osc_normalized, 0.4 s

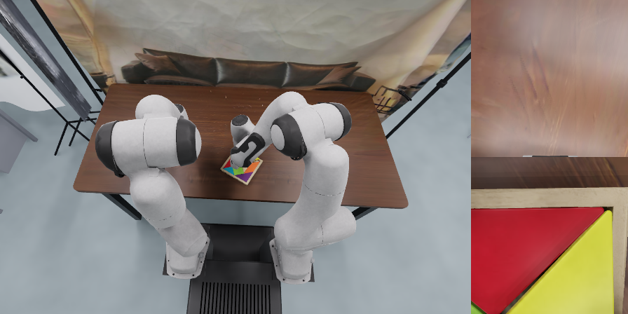R 405 -13 29, -7 -14 -99, 87 -49 1, 65. L 390 273 118, 0 1 -100, 96 27 0, 0. Camera -190 37 1125, 48 0 -88, 4 -100 2

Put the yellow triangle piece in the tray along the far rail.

[0.006, 0.005, 0.000, 0.009, -0.006, -0.007, -0.59, 0.000, 0.000, 0.000, 0.000, 0.000, 0.000, 1.00]
